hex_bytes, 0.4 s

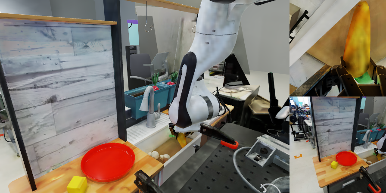R 180 469 714, 1 95 31, -100 2 -3, 39. Camera 416, 0 34 94, 100 0 0

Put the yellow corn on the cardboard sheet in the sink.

84D7E888080780B80DFFF
